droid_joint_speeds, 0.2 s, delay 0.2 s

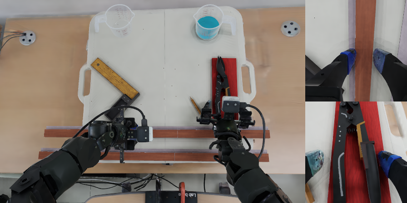R joints 22 12 -47 32 51 -13 16, 372 -162 22, 83 -4 -55, -6 -100 -2, 75. L joints -34 -30 73 55 -1 -33 8, 275 111 16, 16 -35 -92, -99 0 -17, 25. Camera 134 -7 887, 27 7 -96, 1 -100 -7

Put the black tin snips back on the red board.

[-0.02, 0.02, 0.00, 0.06, -0.02, -0.02, 0.00, 0.19, 0.00, 0.00, 0.00, 0.00, 0.00, 0.00, 0.00, 1.00]
